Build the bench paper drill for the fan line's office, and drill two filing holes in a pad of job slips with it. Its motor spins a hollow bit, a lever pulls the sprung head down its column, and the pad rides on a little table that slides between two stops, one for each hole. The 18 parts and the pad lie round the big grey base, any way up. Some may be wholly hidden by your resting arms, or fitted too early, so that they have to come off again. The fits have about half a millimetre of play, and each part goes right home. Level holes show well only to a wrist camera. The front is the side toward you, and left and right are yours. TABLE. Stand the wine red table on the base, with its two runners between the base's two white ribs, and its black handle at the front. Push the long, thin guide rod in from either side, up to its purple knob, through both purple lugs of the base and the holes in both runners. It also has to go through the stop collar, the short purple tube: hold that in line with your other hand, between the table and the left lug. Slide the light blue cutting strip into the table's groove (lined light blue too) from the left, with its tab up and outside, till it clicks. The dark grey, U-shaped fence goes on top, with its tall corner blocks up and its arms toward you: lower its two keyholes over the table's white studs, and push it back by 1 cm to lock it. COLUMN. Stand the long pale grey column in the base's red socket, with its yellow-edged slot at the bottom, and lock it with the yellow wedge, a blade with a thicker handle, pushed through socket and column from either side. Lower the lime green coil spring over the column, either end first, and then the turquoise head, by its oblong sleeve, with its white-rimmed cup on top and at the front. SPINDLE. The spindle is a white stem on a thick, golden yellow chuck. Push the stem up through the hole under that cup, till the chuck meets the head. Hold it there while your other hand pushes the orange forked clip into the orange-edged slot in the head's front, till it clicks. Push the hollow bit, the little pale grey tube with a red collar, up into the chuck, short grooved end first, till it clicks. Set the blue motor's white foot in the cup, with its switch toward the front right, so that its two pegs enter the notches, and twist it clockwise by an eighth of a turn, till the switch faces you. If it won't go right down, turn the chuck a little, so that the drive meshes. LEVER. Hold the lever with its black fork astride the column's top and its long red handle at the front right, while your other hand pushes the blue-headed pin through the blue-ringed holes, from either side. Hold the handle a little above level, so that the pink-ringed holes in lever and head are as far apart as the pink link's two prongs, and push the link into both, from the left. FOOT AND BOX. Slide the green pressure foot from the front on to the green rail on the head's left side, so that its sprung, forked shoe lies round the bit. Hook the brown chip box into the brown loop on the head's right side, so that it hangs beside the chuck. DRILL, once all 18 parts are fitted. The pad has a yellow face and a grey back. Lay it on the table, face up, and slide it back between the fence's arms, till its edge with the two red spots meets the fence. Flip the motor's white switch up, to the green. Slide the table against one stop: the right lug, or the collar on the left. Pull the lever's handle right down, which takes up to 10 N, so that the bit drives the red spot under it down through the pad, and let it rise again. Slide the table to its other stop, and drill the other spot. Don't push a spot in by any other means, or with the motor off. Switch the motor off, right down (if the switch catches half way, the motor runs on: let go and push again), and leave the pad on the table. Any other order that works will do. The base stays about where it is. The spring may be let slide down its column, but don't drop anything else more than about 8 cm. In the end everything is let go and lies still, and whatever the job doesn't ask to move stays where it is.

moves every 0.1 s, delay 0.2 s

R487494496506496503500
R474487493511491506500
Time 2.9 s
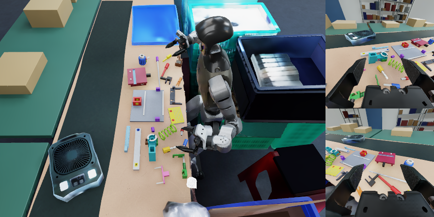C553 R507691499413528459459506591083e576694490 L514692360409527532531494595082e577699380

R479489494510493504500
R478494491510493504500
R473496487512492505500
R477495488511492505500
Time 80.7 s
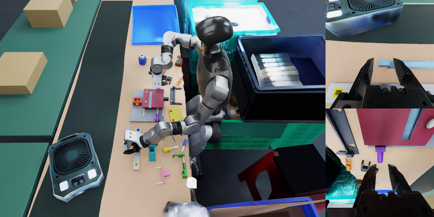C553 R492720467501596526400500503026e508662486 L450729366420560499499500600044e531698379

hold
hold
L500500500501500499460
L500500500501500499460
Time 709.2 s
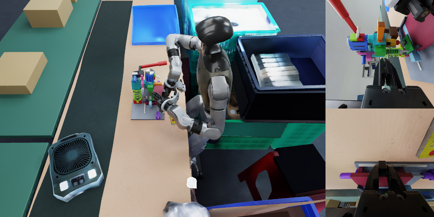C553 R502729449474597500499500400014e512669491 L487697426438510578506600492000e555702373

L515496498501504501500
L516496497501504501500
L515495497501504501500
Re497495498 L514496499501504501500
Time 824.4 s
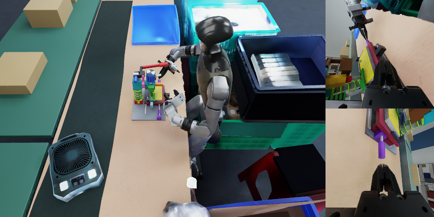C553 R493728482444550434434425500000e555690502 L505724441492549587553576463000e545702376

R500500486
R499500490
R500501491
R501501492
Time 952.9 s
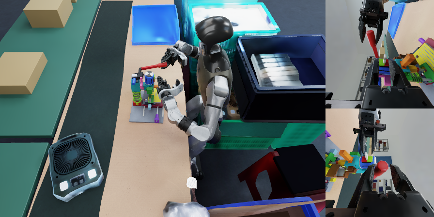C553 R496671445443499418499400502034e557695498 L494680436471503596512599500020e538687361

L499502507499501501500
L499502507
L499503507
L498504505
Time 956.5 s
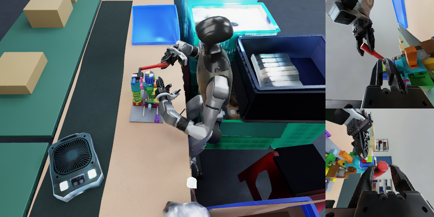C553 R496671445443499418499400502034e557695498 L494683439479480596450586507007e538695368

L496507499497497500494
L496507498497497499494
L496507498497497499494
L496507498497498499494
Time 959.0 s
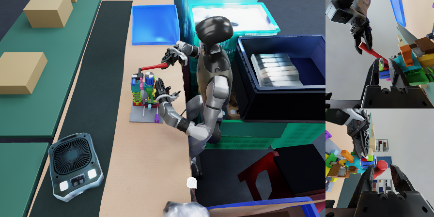C553 R496671445443499418499400502034e558695498 L493685436476481595449586504018e539694367

R502503506 L503503489499501500540
R504502508 L504502488500501500540
R506501510 L509492489504503501527
R506499509 L508492490504503502509
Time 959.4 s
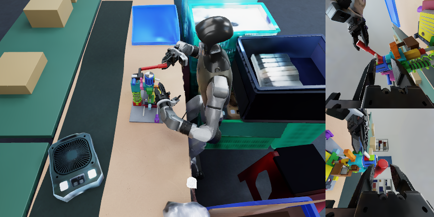C553 R497673447442500418499400501034e560694498 L493689431474487596450587498051e542692364

R506498508 L507492491504503502500
R505499507 L507492492504503502500
R505499506 L506493492504503501500
R504499505 L506492494504503501500
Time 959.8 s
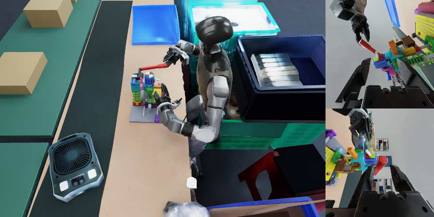C553 R499673450442499418499400501034e563693498 L494690427474487596450587498060e544691362

R504499505 L505492497504503502500
R503500506 L505491499504502502500
R503500506 L504491500504502502500
R504499506 L504491501504502501500
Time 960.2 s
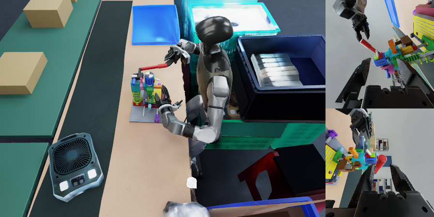C553 R500673451442499418499400501034e565692499 L494690426474487596450587499060e545690361

R504499505 L504490502504503502500
R504499505 L504490502504503502500
R503500505 L504491502503503501500
R504500506 L503494501
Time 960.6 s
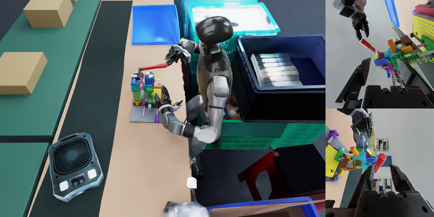C553 R502673453442499418499400501034e566691499 L495689425474485596450586500060e545690361

R504499506 L502495501
R504499506
R503499505
R503500505
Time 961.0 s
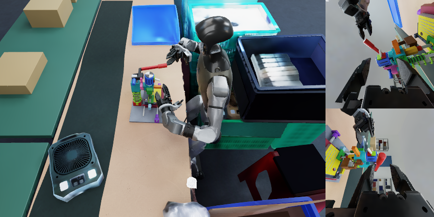C553 R503673455442499418499400501034e567691499 L496688426476483596450586503060e544690361

R502499504
R502499503
R501499502
hold
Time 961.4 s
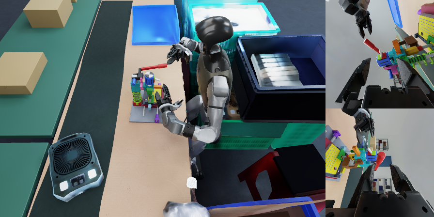C553 R503672456442499418500400501034e568690499 L496687426476483596450586502060e544690361

hold
hold
hold
hold
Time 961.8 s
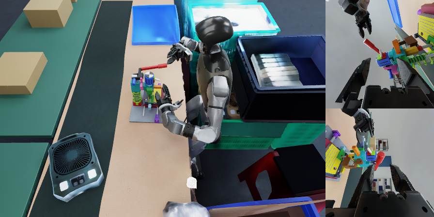C553 R504672456442499418500400502034e568690499 L496687426476484596450586502060e544690361

hold
R497501495 L499499503500500498460
R494502490 L499497505501499496460
R492503485 L499496507501499494474
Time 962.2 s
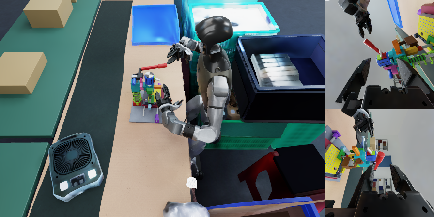C553 R503672456442499418499400502034e568690499 L495687426476484596450587502046e544690361

R491504485 L500496508501500493493
R493504488 L501497507501500494500
R493504489 L501496509501500493500
R494503489 L500495510501500492500
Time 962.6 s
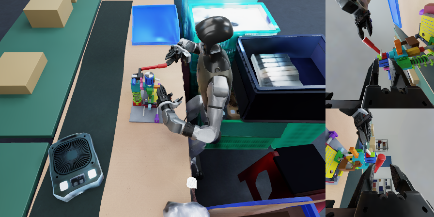C553 R501672451443498418499400503034e565692498 L495686428474486595456590501020e544690362

R494501489 L500495510501500491500
R495501490 L500496509502500492500
R495501491 L500497509502500495500
R495501492501500501500 L498498509
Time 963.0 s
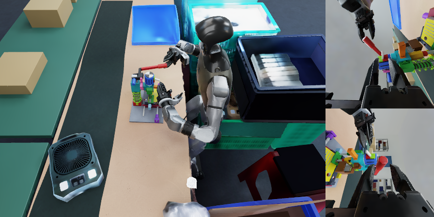C553 R499673448443499418499400502034e562694498 L495684431472488595464593501020e543691362

R495501492 L498499508
R496501492 L498500507
R497501493 L498500507
R497501493 L499500507
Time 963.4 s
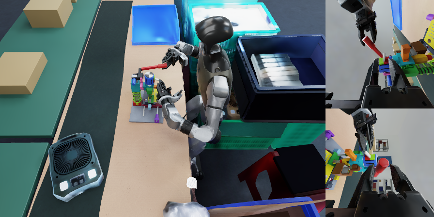C553 R497673446443499418499400502034e560695497 L494684433472487595465594502020e541691363

R498500494 L499500505
R499498496 L499500505
R500497497 L499499506
R500495498 L499500507
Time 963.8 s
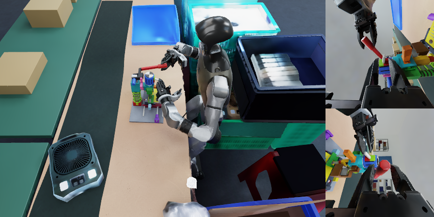C553 R496673445443499418499400502034e558695497 L494684435472487595465594502020e541692364

R500494498 L499500507
R500493498 L499500507
R500494498 L499500506
R501494498e496503497 L499500506
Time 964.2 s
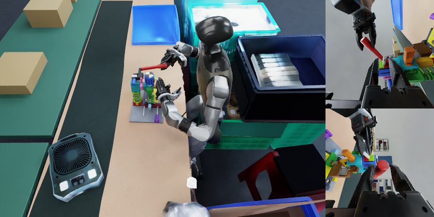C553 R496672445443500418499400501034e557695497 L493683437472487595465594502020e540693365

R501494499 L499500506
R501494499 L499500505
R501496499 L499501503
R501497498 L500501502
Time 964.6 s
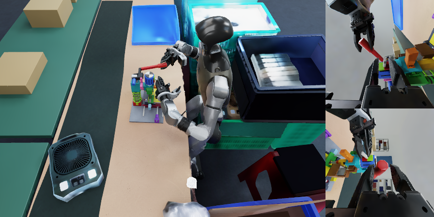C553 R496671445442500418498400501034e557696497 L493683438472487595465594502020e539693366

R501497498
R501497498
R501497498
R500497498
R500498499
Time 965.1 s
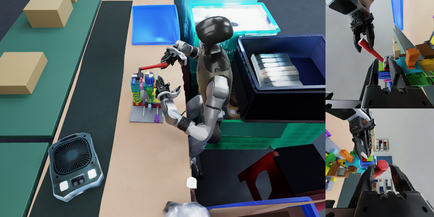C553 R496671445443500418499400501034e556696497 L493683439472487595466594503020e539693367

hold
hold
hold
L500500500500500500480
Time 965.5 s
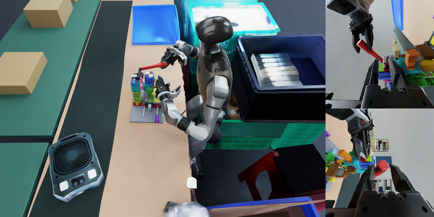C553 R496670444443499418499400501034e556696497 L493683439472487595465594503020e538694367

L500500500500500500480
L500500500500500500493
L500501500500500500495
L499501500500500500495
